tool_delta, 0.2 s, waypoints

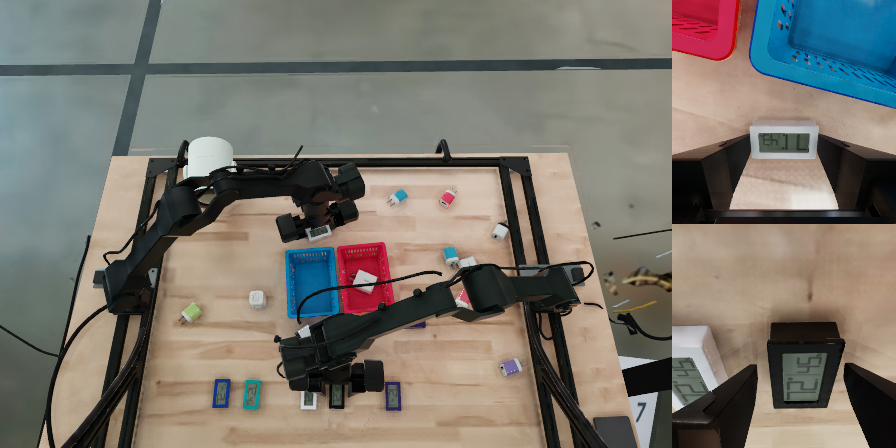R -7 1012 76, -1 91 -40, 100 0 -1, 46. L -51 1015 448, 0 100 0, -94 0 -33, 57. Camera 1031, -1 91 42, 100 1 0

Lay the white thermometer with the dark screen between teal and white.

R500500500500500500501 L500500500500500500485
